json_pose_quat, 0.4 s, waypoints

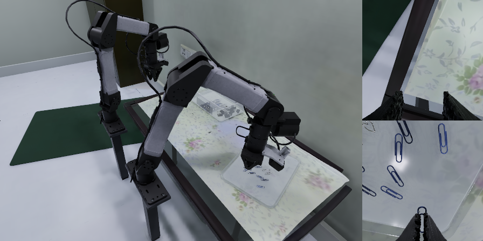R 308 -368 65, -3 2 -100, -84 -55 2, 6. L 273 299 126, 0 0 -100, 34 -94 0, 36. Camera -153 -679 631, 42 69 -59, 85 -52 0
{"right": {"position": [0.308, -0.368, 0.065], "rotation": [0.000, -0.879, 0.476, 0.019], "gripper": 0.006}, "left": {"position": [0.273, 0.299, 0.126], "rotation": [0.001, 0.985, 0.173, -0.001], "gripper": 0.036}}

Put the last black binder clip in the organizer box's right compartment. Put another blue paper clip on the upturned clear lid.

{"right": {"position": [0.316, -0.404, 0.036], "rotation": [0.001, -0.877, 0.481, 0.003], "gripper": 0.000}, "left": {"rotation": [0.001, 0.985, 0.173, -0.002], "gripper": 0.035}}
